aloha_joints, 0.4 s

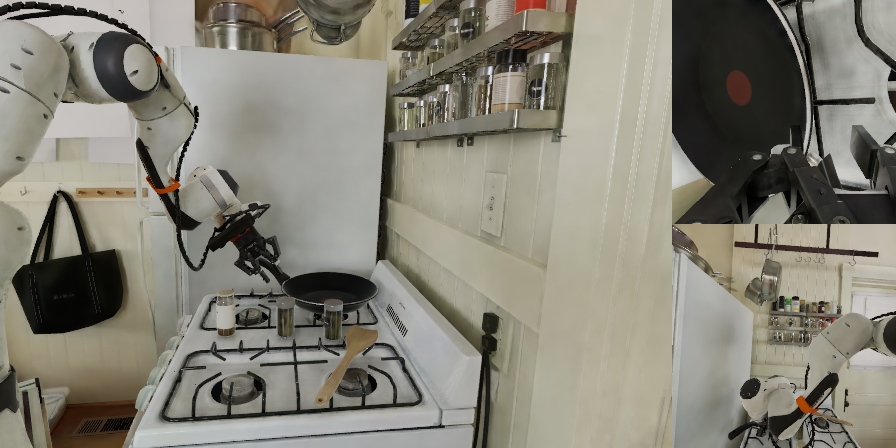R joints 31 31 1 -106 -53 133 24, 622 260 98, 42 -41 -81, -58 56 -59, 40. Camera 76 -650 438, 64 75 -18, 77 -64 3
[0.533, 0.533, 0.025, -1.855, -0.926, 2.326, 0.415, 0.45]

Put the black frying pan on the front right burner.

[0.566, 0.552, 0.002, -1.820, -0.949, 2.274, 0.456, 0.45]
